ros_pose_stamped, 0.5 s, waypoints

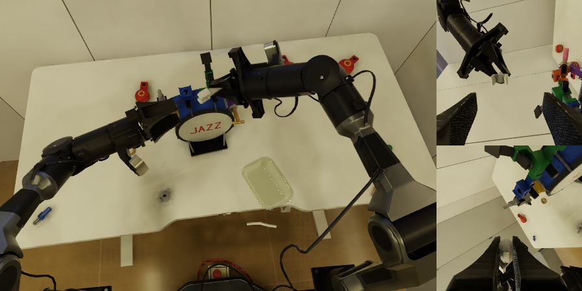R 379 -41 329, 35 78 -53, -48 -33 -81, 13. L 336 57 308, 36 -93 2, 19 5 -98, 73. Camera -7 -15 868, 43 -3 -90, -7 -100 -1
right_pose: {position: {x: 0.3793, y: -0.0408, z: 0.3285}, orientation: {x: -0.816, y: 0.312, z: -0.027, w: 0.486}}
right_gripper: {position: 0.0133}
left_pose: {position: {x: 0.3357, y: 0.0570, z: 0.3079}, orientation: {x: -0.061, y: 0.696, z: -0.687, w: 0.200}}
left_gripper: {position: 0.0728}

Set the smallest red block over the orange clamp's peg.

right_pose: {position: {x: 0.4086, y: -0.1795, z: 0.3937}, orientation: {x: -0.735, y: 0.482, z: -0.097, w: 0.466}}
right_gripper: {position: 0.0000}
left_pose: {position: {x: 0.3698, y: 0.1328, z: 0.2657}, orientation: {x: -0.270, y: 0.677, z: -0.666, w: 0.157}}
left_gripper: {position: 0.0735}
